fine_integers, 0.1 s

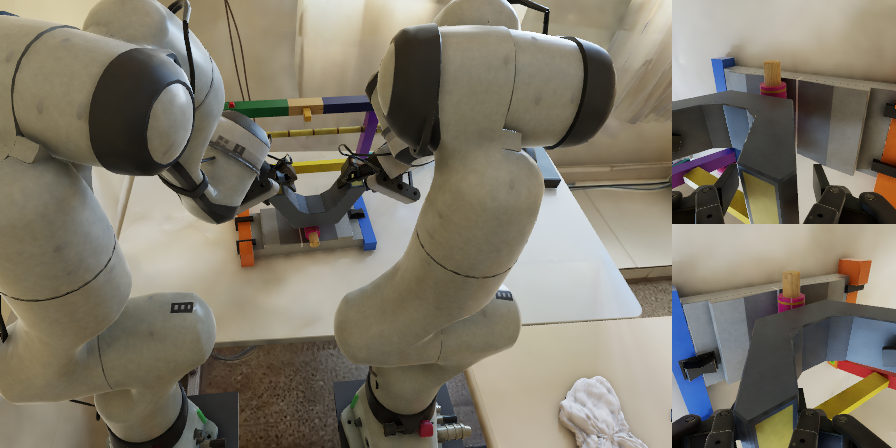R 479 -182 158, 30 54 -79, -6 83 55, 40. L 462 -22 158, 29 -48 -83, -6 86 -51, 66. Camera -317 -1 922, 66 -13 -74, -12 -99 7
47928,-18179,15824,476,27077,8216,4021,46192,-2178,15801,-1963,27667,-7535,6577

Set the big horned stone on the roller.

47644,-18231,15437,457,27166,8170,63,46159,-2193,15836,-1997,27671,-7552,6584
